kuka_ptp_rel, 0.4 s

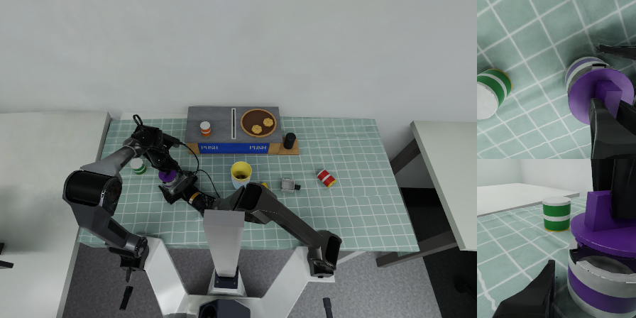R joints 69 146 -79 20 -54 -10, 280 239 19, 61 77 -18, 78 -62 0, 90. L joints -9 93 -59 0 59 13, 283 245 87, 0 0 -100, -41 -91 0, 13. Camera -162 -24 914, 52 0 -85, 3 -100 2

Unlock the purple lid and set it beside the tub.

R: PTP_REL {A1 0.84, A2 -3.48, A3 7.20, A4 0.26, A5 -3.57, A6 1.14}
R: GRIP(90.4)
L: PTP_REL {A1 6.06, A2 -3.23, A3 3.89, A4 0.55, A5 -0.54, A6 -0.03}
L: GRIP(0.0)
